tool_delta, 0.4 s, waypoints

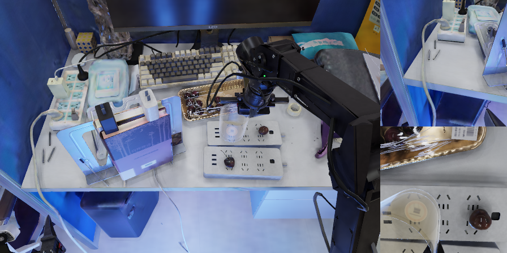R 148 605 457, -3 98 19, 100 3 0, 5. L -350 601 165, -20 27 94, 98 -1 21, 88. Camera 718, -1 82 57, 100 1 0

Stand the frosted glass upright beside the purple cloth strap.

R508501462499500500495
